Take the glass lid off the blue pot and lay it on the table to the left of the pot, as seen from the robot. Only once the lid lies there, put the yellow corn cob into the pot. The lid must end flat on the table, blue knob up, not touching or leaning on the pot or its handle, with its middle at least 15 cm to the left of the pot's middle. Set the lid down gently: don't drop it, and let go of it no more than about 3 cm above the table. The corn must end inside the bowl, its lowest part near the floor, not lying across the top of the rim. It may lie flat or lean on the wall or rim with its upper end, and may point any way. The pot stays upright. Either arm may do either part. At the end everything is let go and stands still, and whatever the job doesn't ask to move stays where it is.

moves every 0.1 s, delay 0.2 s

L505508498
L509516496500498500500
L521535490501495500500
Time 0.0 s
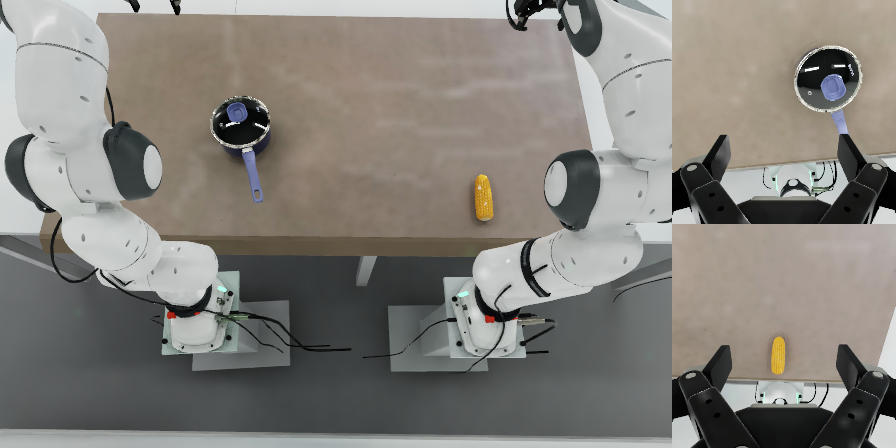C570 R612691430498600497600502502087e609649318 L405686434502600495599497490088e405652325

L531551484501491501500
L542567475502487501500
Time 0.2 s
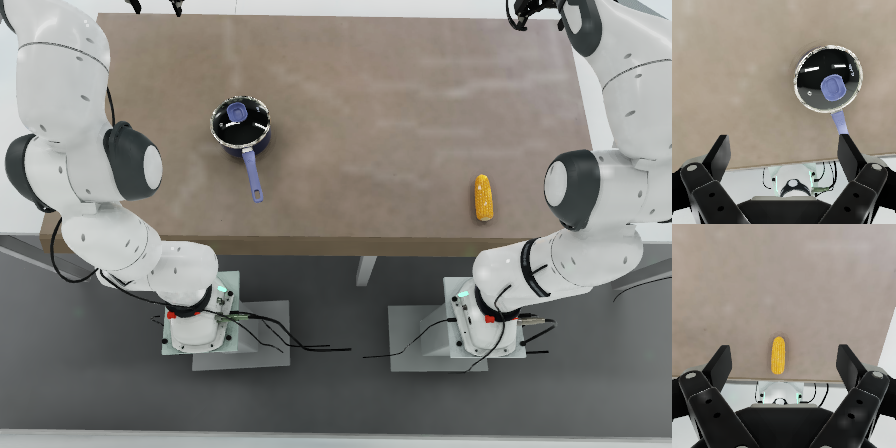C570 R612691430498600497600502502087e609649318 L406690435502600495600498491088e405652324

L546575468502484501500
L547579464503482502500
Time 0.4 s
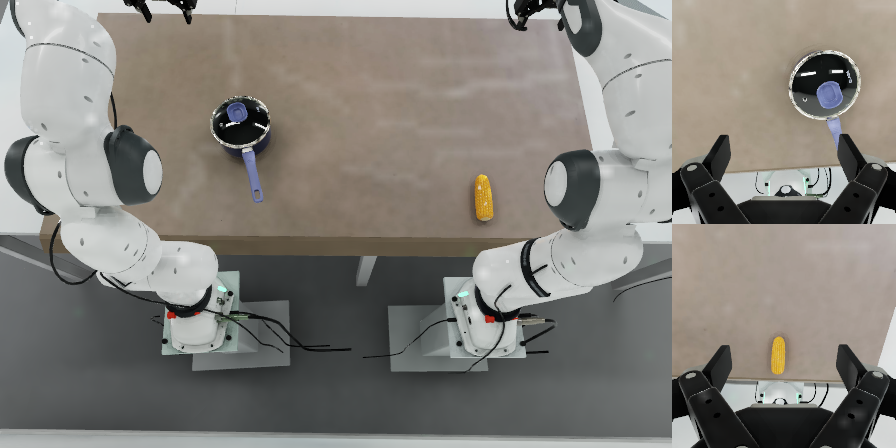C570 R612691430498600497600502502087e609649318 L410696435502600495600498495088e405651322

L546580462503481501500
L542581464504482501500
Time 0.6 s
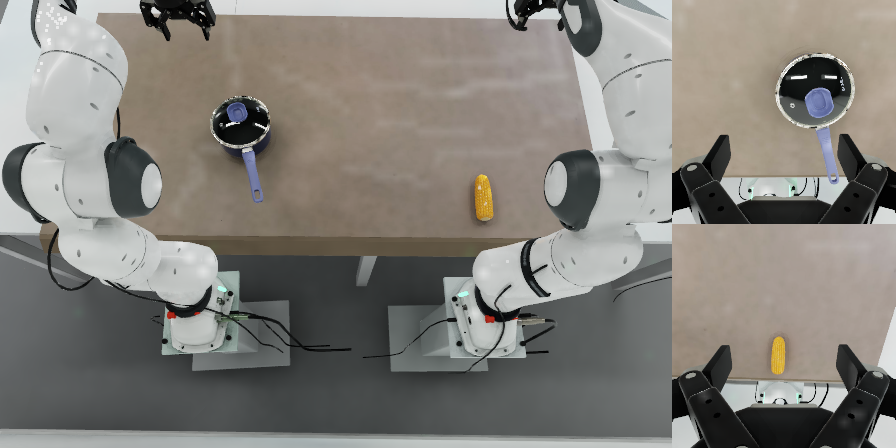C570 R612691430498600497600502502087e609649318 L419711431501600495600499505088e406650316

L539581467504482501500
L527576474503485500500
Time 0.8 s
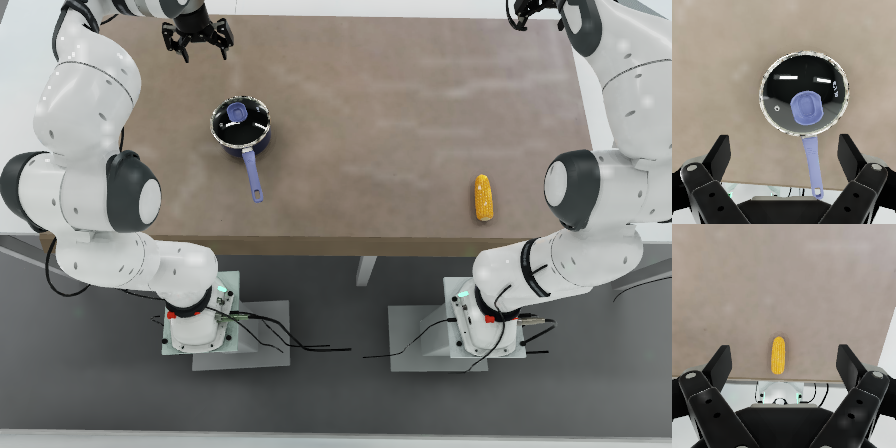C570 R612691430498600497600502502087e609649318 L424720428500600496599500512088e407650312

L517570480503488499500
L507552487502492499500
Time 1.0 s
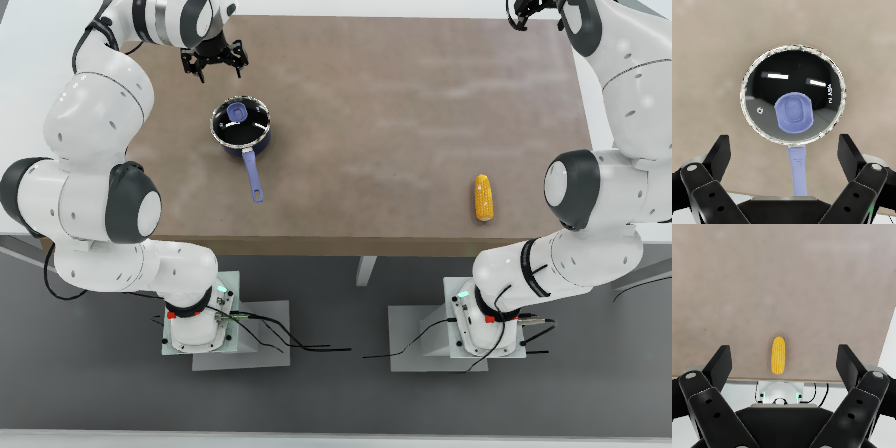C570 R612691430498600497600502502087e609649318 L430733425499600498598501520088e408650310

L503537491502495498500
L503518495501496498500
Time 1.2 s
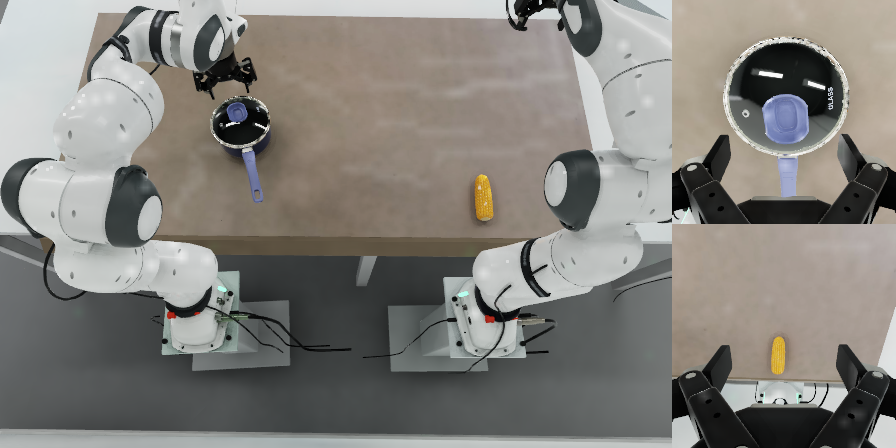C570 R612691430498600497600502502087e609649318 L432744422499600499597501525088e408650309

L504507498501497498500
L504501499
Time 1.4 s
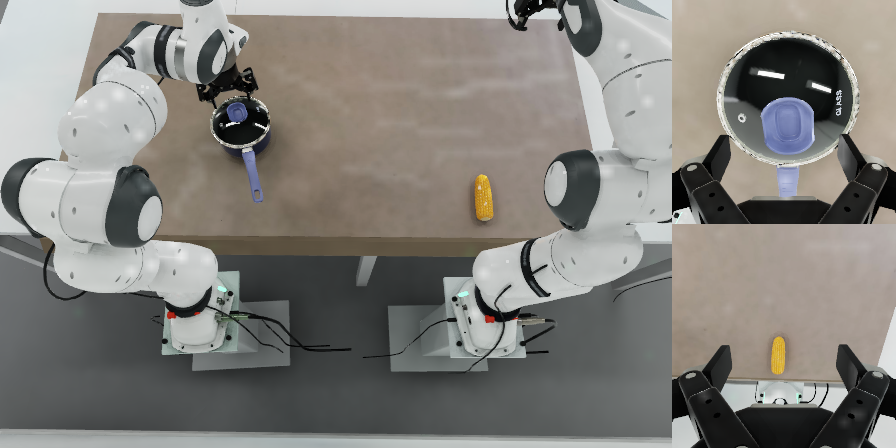C570 R612691430498600497600502502087e609649318 L432751421499600499596501527088e408650309

L504500500
L504500500
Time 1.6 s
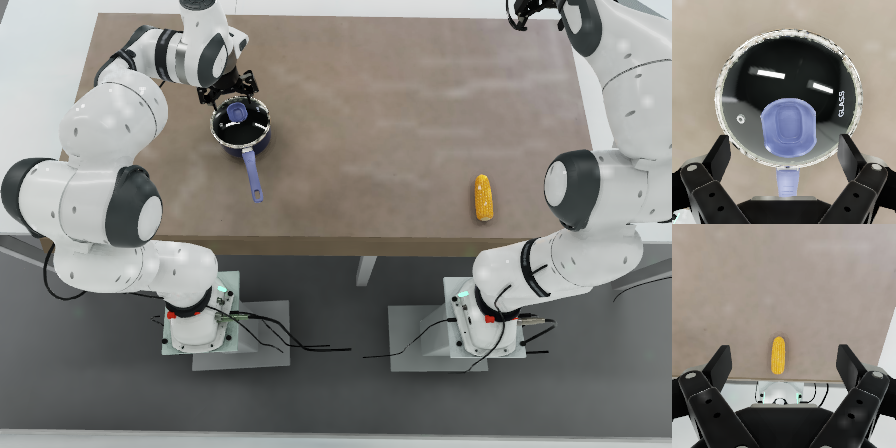C570 R612691430498600497600502502087e609649318 L432751421499600499596501527088e408650309

L504500500
L503500499
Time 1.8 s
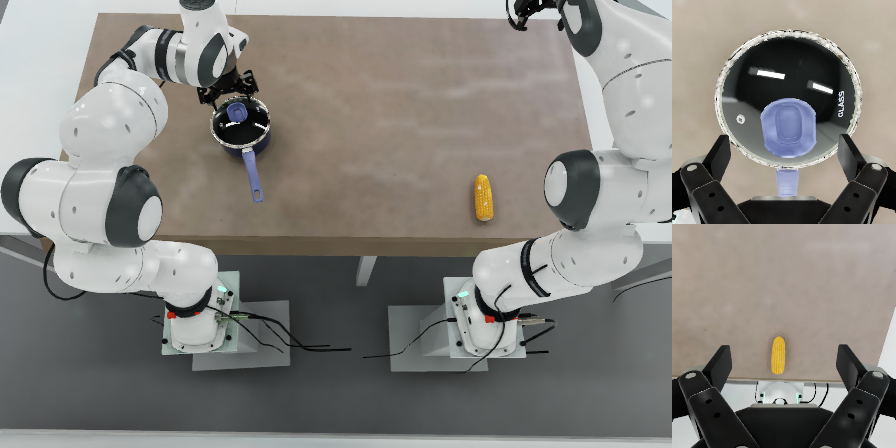C570 R612691430498600497600502502087e609649318 L432751421499600499596501527088e408650309

L502500499
L502500498
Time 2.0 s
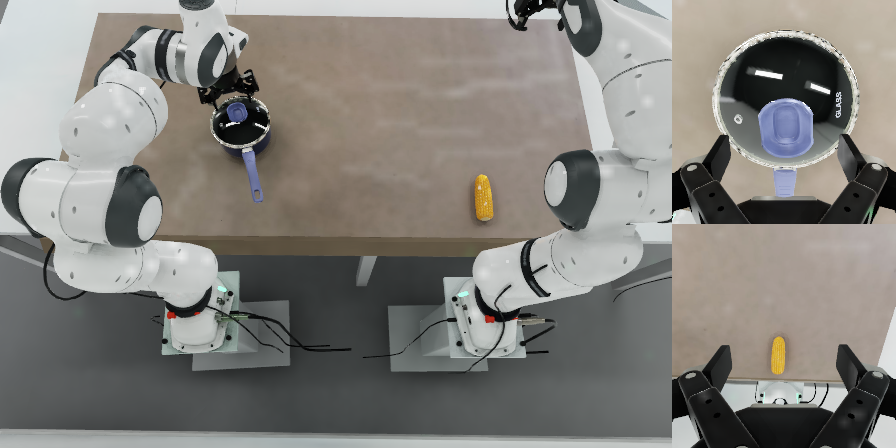C570 R612691430498600497600502502087e609649318 L433751421500600500596500529088e408650309

hold
hold
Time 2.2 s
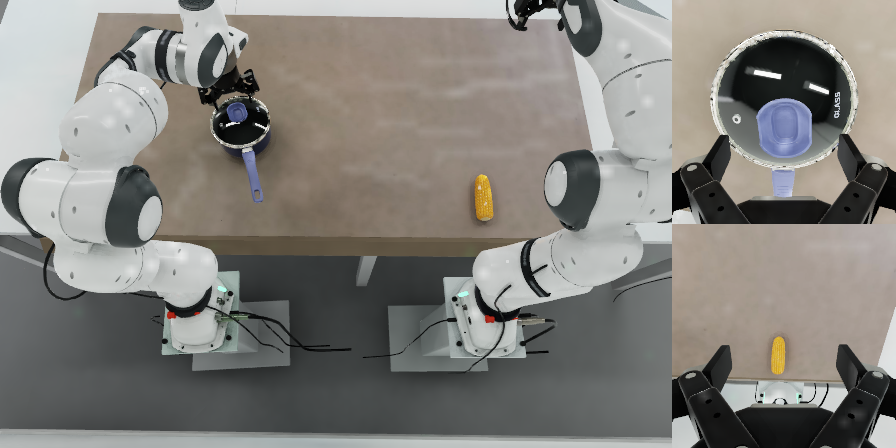C570 R612691430498600497600502502087e609649318 L433751421501600500596500529088e408650309

hold
hold
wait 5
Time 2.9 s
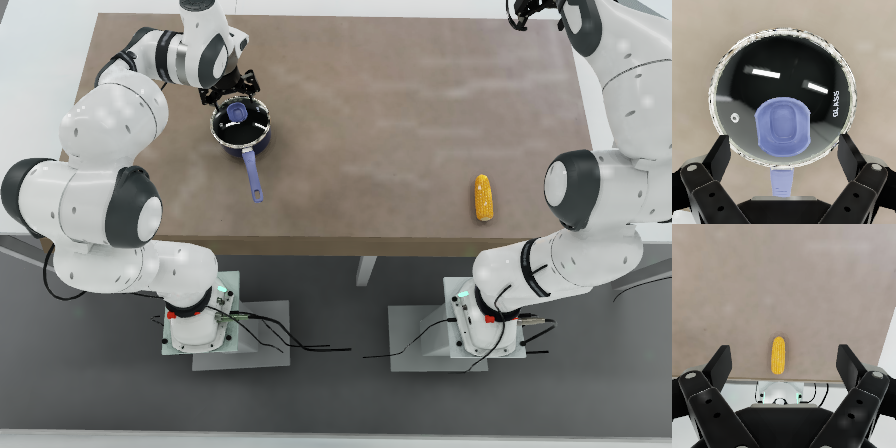C570 R612691430498600497600502502087e609649318 L433751421501600500596499529088e408650309

hold
hold
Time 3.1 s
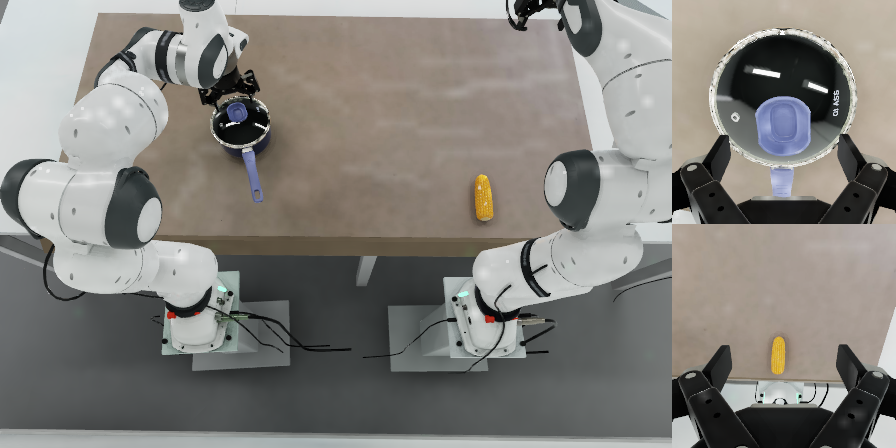C570 R612691430498600497600502502087e609649318 L433751420501600500596499529088e408650308

hold
L499508501
L499515501
L499524501
L500529501
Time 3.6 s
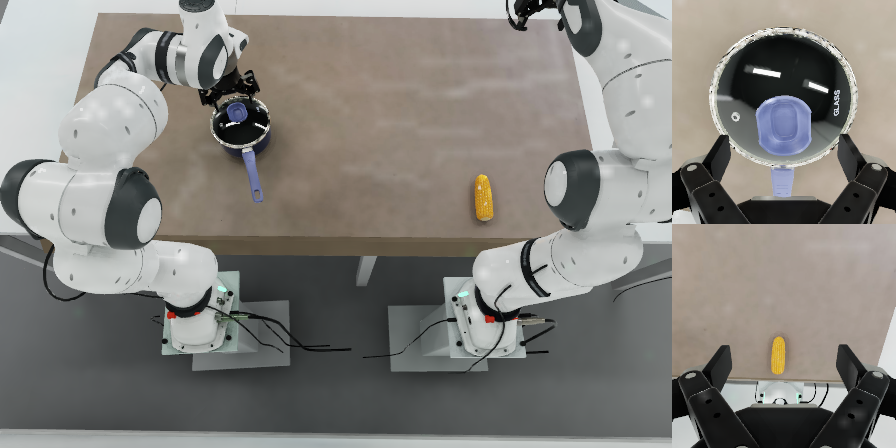C570 R612691430498600497600502502087e609649318 L433752420501600500596499529088e408650308

L500528503
L501525504
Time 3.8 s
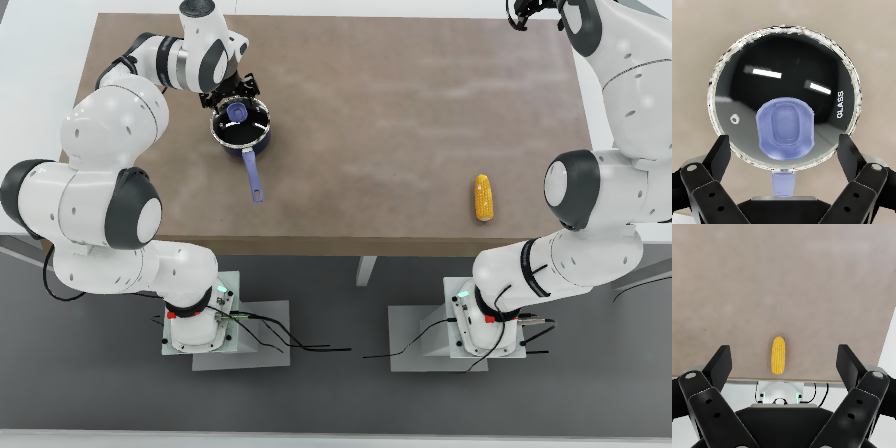C570 R612691430498600497600502502087e609649318 L433754420501600501596499529088e408650308

L501518505
L501511506
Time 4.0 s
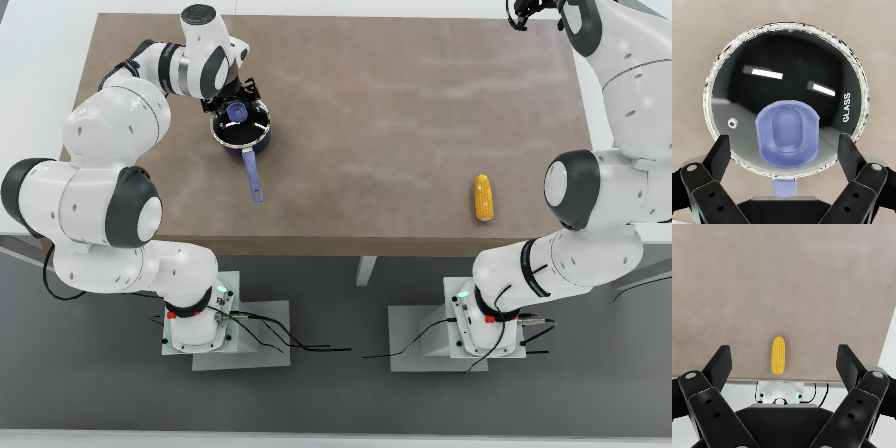C570 R612691430498600497600502502087e609649318 L433758419501600501596499529088e408650309

L501507506
L501505506
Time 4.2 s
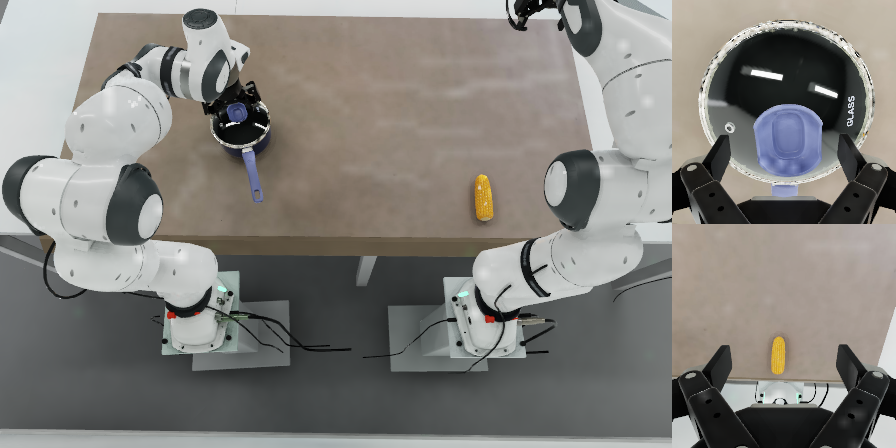C570 R612691430498600497600502502087e609649318 L433760419501600500596499529088e408650310

L501504506
L501504506
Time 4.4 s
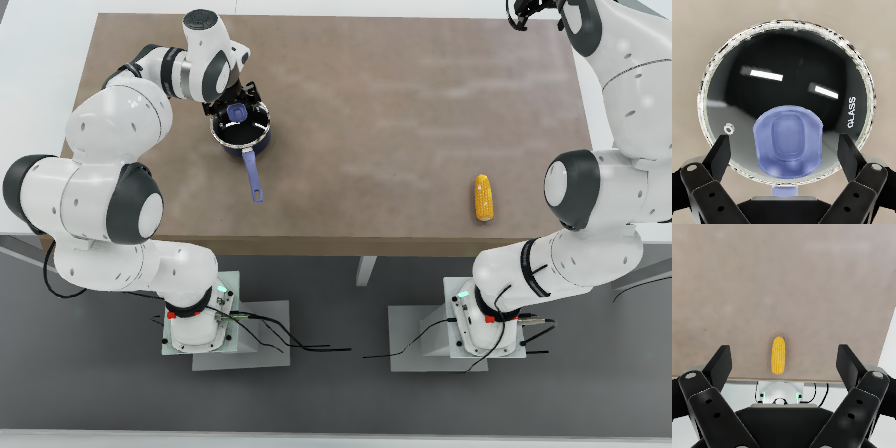C570 R612691430498600497600502502087e609649318 L433761419501600500596499529088e408650310

L501504506
L501503505
L500501505
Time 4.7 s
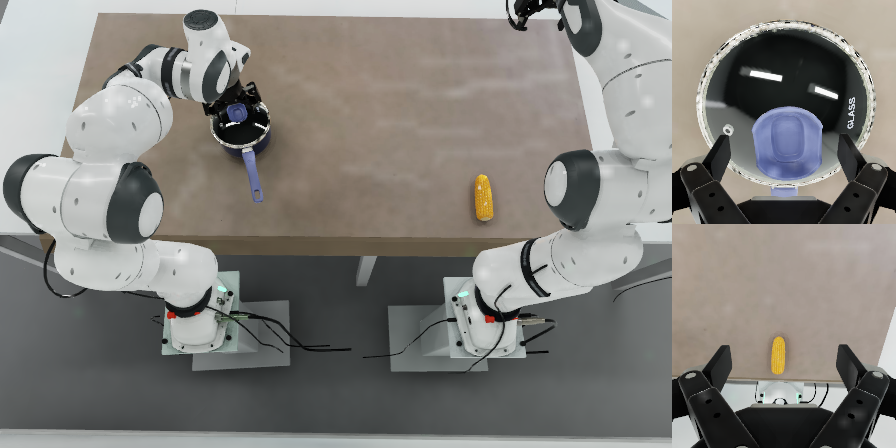C570 R612691430498600497600502502087e609649318 L433761419501600500596499529088e408650311

L500499504
L499498503
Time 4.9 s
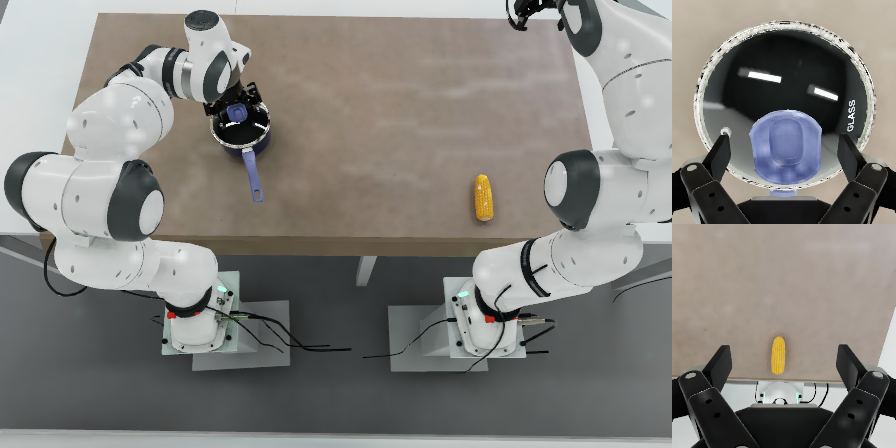C570 R612691430498600497600502502087e609649318 L433762420501600500596499529088e408650312

L498498501
L498499499
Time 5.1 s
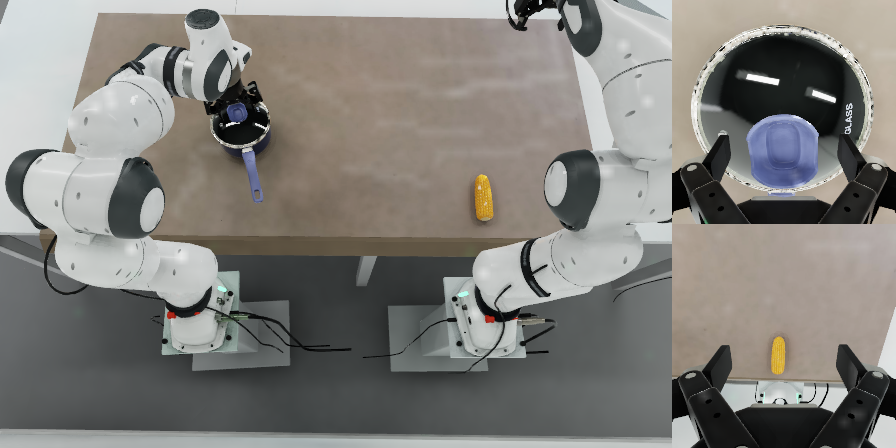C570 R612691430498600497600502502087e609649318 L434762421501600500596499529088e408650313

L498499498
L498500498
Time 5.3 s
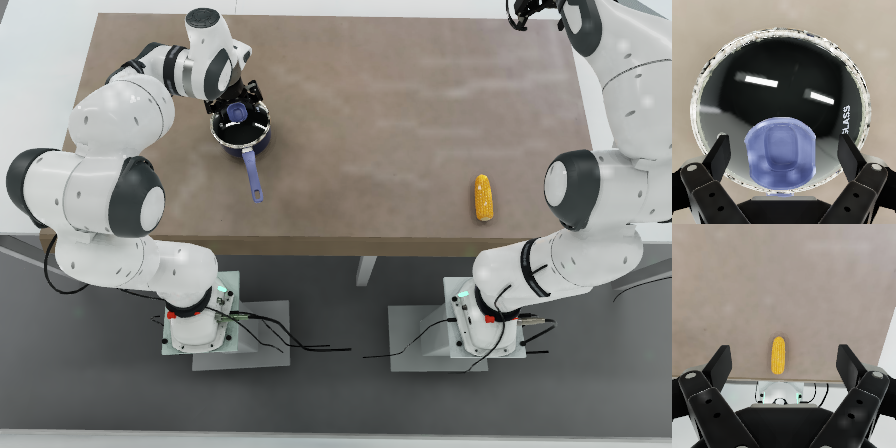C570 R612691430498600497600502502087e609649318 L434762421501600500596499529088e408650313

L498500498
L498500498
L498500498
L498499498
L498499498
L498499499
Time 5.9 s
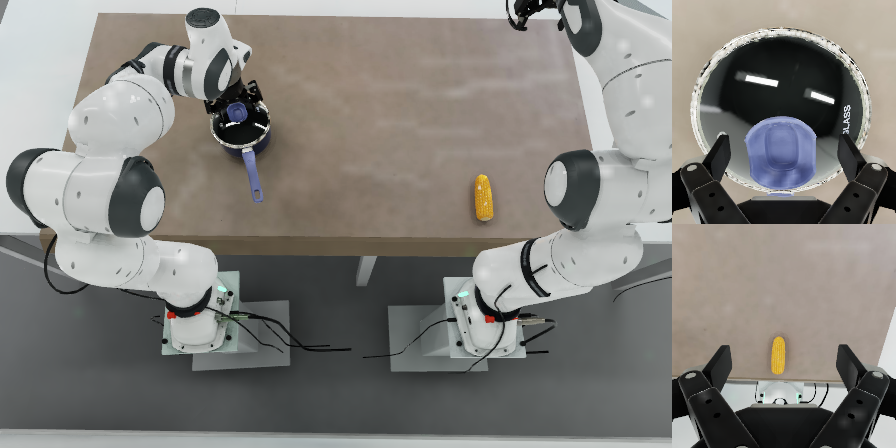C570 R612691430498600497600502502087e609649318 L434762421501600500596499529088e408650313

hold
hold
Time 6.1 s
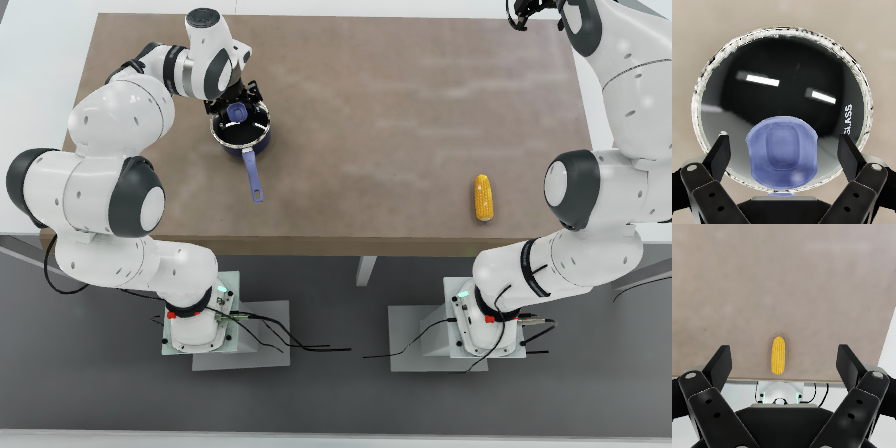C570 R612691430498600497600502502087e609649318 L433762421501600500596499529088e408650313

L499499499500500501460
L499499499500500501460
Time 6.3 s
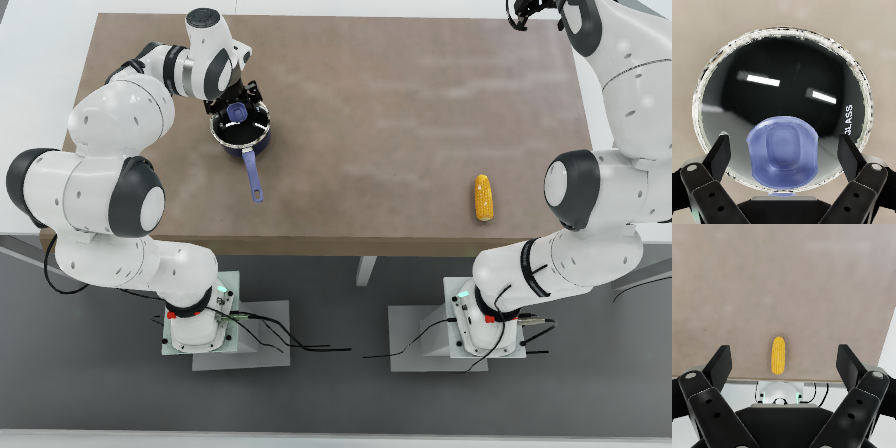C570 R612691430498600497600502502087e609649318 L433762421501600500596499529088e408650313

L500498499500500500460
L500498500500500500460
